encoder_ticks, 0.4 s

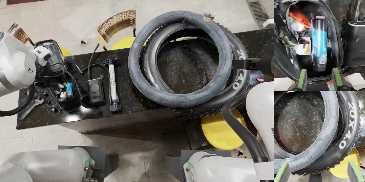R joints -2 -62 -6 -160 -3 126 -5, 350 -353 396, 46 -1 -89, 3 -100 2, 91. L joints 6 -17 12 -158 -5 135 7, 344 386 154, -6 -15 -99, 29 -95 13, 45. Camera 65 -4 923, 32 3 -95, 3 -100 -2
2020,1341,1976,223,2010,3479,1989,91,2111,1849,2184,250,1987,3585,2123,45

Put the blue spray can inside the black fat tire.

2020,1341,1976,223,2010,3479,1989,91,2099,1880,2188,242,1978,3621,2158,45
